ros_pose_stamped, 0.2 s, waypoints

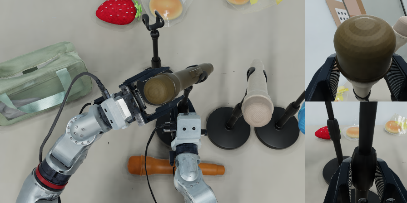R 383 -15 123, 99 10 -10, 10 -100 -2, 25. L 324 18 344, 33 -87 38, -80 -47 -37, 49. Camera 59 35 903, 38 2 -92, 5 -100 0
right_pose: {position: {x: 0.3828, y: -0.0155, z: 0.1232}, orientation: {x: -0.741, y: -0.028, z: -0.670, w: 0.040}}
right_gripper: {position: 0.0246}
left_pose: {position: {x: 0.3238, y: 0.0182, z: 0.3439}, orientation: {x: 0.385, y: -0.405, z: 0.766, w: 0.318}}
left_gripper: {position: 0.0493}

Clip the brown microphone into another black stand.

right_pose: {position: {x: 0.3826, y: -0.0157, z: 0.1232}, orientation: {x: -0.740, y: -0.028, z: -0.670, w: 0.040}}
right_gripper: {position: 0.0000}
left_pose: {position: {x: 0.3239, y: 0.0170, z: 0.3419}, orientation: {x: 0.386, y: -0.410, z: 0.762, w: 0.321}}
left_gripper: {position: 0.0077}
